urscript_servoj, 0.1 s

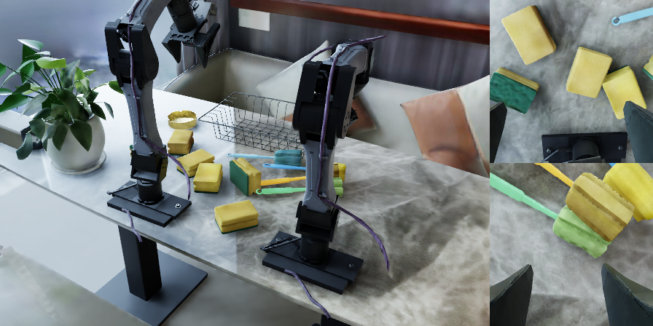R joints 6 77 72 -69 -27 -53, 249 -152 185, 21 49 -85, 90 -44 -3, 50. L joints 10 86 110 -88 6 10, 274 266 307, 45 -3 -89, -3 -100 2, 87. Camera -791 -494 757, 75 42 -52, 48 -87 0
servoj([0.1041, 1.3427, 1.2624, -1.2025, -0.4793, -0.9320]) # right
rq_move(107) # right
servoj([0.1797, 1.4985, 1.9266, -1.5384, 0.1099, 0.1702]) # left
rq_move(0) # left

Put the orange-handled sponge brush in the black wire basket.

servoj([0.1575, 1.3982, 1.2341, -1.1891, -0.5851, -1.1608]) # right
rq_move(109) # right
